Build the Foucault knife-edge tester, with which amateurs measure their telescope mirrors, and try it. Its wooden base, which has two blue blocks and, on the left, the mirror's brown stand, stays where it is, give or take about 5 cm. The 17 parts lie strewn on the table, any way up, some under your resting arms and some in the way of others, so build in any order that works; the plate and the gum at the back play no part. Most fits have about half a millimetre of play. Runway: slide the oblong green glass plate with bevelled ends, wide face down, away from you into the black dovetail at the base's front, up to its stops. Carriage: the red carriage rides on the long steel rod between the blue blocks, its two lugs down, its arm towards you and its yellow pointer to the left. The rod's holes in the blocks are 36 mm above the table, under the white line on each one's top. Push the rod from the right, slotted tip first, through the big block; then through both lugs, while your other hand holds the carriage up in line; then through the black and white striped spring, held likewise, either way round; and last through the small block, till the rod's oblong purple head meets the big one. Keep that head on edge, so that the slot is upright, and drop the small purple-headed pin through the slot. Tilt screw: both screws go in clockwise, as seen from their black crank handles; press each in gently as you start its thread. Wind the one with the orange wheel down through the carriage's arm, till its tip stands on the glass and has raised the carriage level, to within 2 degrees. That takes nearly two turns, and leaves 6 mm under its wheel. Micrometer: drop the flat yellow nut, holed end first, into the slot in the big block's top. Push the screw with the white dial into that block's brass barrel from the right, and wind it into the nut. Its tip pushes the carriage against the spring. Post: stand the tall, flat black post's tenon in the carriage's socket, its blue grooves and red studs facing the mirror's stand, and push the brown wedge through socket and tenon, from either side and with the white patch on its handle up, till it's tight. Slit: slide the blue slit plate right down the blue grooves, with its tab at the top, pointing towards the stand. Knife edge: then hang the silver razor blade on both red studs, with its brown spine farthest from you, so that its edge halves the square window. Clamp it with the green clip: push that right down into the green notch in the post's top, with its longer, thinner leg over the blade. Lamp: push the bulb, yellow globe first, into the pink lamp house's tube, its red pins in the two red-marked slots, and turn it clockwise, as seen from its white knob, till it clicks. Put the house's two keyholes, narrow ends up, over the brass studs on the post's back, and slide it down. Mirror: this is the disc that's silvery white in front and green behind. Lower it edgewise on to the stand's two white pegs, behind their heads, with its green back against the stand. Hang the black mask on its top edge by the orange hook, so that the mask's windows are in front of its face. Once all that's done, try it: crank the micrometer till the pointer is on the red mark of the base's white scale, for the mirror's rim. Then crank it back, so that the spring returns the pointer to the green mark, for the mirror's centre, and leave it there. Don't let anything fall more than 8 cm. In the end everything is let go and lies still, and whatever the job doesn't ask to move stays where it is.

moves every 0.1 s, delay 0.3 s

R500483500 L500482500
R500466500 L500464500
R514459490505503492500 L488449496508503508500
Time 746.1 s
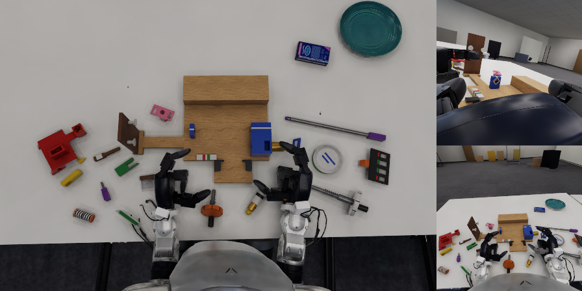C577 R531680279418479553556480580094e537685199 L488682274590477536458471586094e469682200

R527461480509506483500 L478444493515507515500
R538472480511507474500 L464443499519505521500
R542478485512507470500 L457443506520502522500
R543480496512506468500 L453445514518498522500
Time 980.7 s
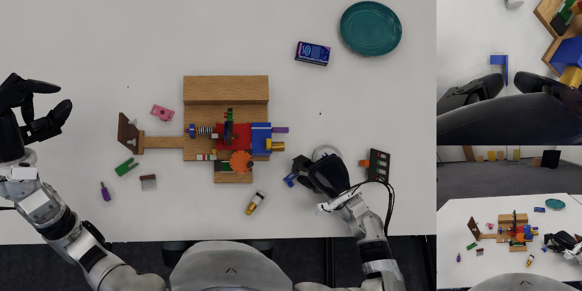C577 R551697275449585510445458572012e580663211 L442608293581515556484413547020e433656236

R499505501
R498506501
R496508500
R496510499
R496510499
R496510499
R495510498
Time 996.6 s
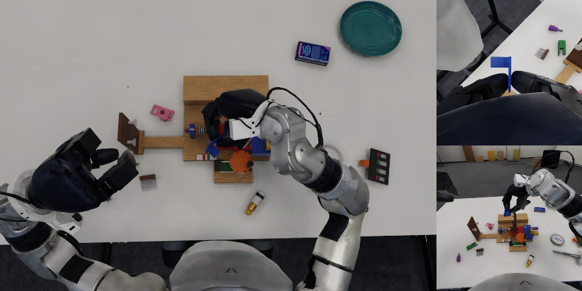C577 R500645282459572444433517572001e554634257 L465617272544562565588456482022e428643232

R499505498500502492500 L518523494509510534500
R499497503 L517524494510511533500
R498495503 L517524494511512533500
R497494503 L518525494512514531500
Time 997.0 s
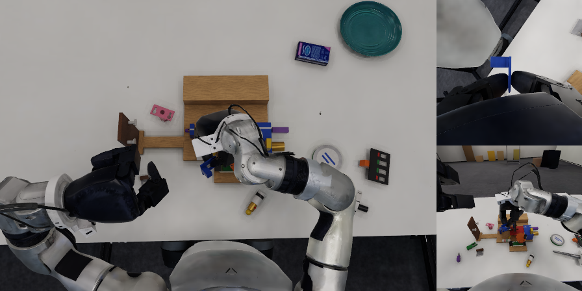C577 R498655276485575436441546567001e546629259 L472623269525566571594501467022e429635236

R497494503 L519526494512516530500
R498495503 L519526494512517529500
R498496501 L518526494512518529500
R499497500 L519527494512520528500
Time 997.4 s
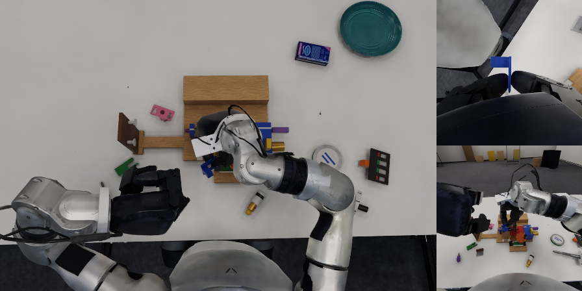C577 R498655276486576436442546567001e546629259 L478630265513559580578544456022e432630241

R499499500 L519528494512521527500
L520529494512522525500
L520529495512522524500
L516524505507515516500
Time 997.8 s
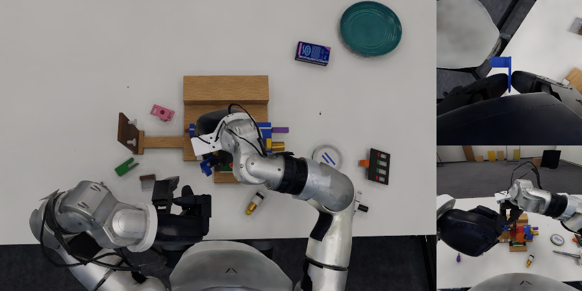C577 R498654276485576437442545569001e546629259 L486638262516548587545574451022e438626248

L511519515504507509500
L505510516
L503504510
L502501504
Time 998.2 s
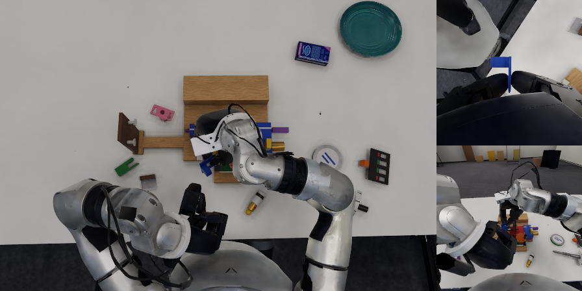C577 R498654276485576437442545568001e546629259 L492647260527541587512588455022e446625254

L501501503
L502500502
L502500502
L501500502
